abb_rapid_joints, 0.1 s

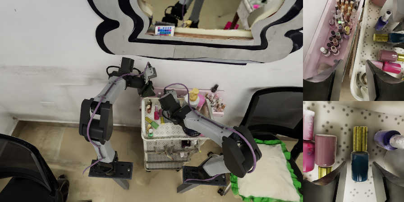R joints 42 82 51 -27 23 19, 276 -59 188, 62 3 -79, 23 -96 14, 41. L joints -8 98 75 -33 57 47, 372 49 275, 19 -87 -45, -97 -25 6, 36. Camera -158 41 1016, 53 1 -85, 6 -100 2
T_ROB_R: MoveAbsJ [41.9,82.5,50.7,-26.5,22.8,19.1], vmax, fine, tool0;
T_ROB_R: g_MoveTo 41.4;
T_ROB_L: MoveAbsJ [-8.0,97.9,75.5,-32.7,56.6,46.6], vmax, fine, tool0;
T_ROB_L: g_MoveTo 36.4;

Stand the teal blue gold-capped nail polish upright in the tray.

T_ROB_R: MoveAbsJ [41.9,82.5,50.6,-26.5,22.8,19.1], vmax, fine, tool0;
T_ROB_R: g_MoveTo 37.9;
